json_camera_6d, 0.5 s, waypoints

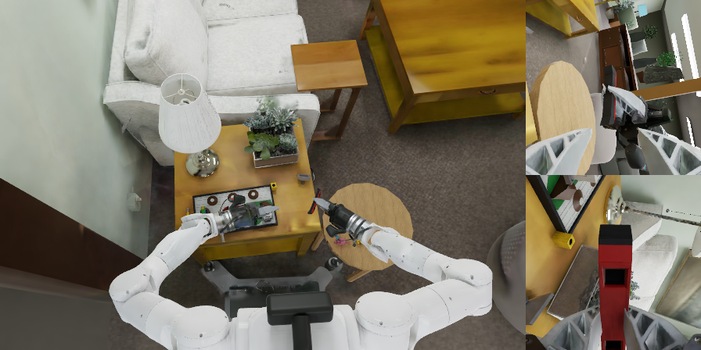R 205 90 1325, -72 -48 51, -33 -41 -85, 16. L 41 126 1276, 95 -22 24, 19 -23 -95, 36. Camera 1433, -1 -40 -92
{"right": {"position": [0.205, 0.090, 1.325], "rotation": [-0.611, 0.781, -0.133, -0.334, -0.406, -0.851], "gripper": 0.016}, "left": {"position": [0.041, 0.126, 1.276], "rotation": [-0.266, -0.947, 0.179, 0.190, -0.233, -0.954], "gripper": 0.036}}

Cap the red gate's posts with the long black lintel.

{"right": {"position": [0.114, 0.099, 1.298], "rotation": [-0.683, 0.673, -0.284, 0.112, -0.288, -0.951], "gripper": 0.001}, "left": {"position": [0.050, 0.130, 1.280], "rotation": [-0.284, -0.927, 0.244, 0.119, -0.286, -0.951], "gripper": 0.035}}
